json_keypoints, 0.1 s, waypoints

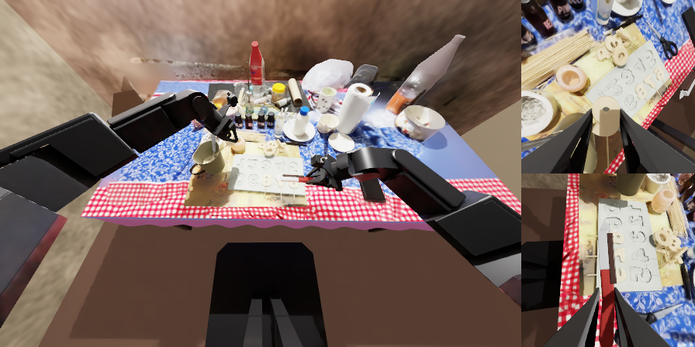R 447 -138 106, 12 61 -78, 99 -8 9, 21. L 599 131 147, 8 -44 -89, -69 -67 27, 37. Base. Camera 217 28 546, 50 0 -87, 0 -100 0
{"right": {"points": [431.7, -212.1, 199.1, 426.4, -136.6, 103.8, 466.9, -140.0, 107.6]}, "left": {"points": [589.3, 184.3, 254.1, 579.7, 111.8, 154.7, 619.1, 150.5, 139.3]}, "base": [0.0, 0.0, 0.000]}

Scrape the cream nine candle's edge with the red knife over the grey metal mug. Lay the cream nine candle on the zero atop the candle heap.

{"right": {"points": [416.0, -237.9, 191.3, 423.8, -162.6, 97.7, 443.6, -164.4, 100.0]}, "left": {"points": [593.4, 139.5, 249.0, 598.3, 84.5, 142.0, 612.6, 97.8, 137.7]}, "base": [0.0, 0.0, -0.002]}
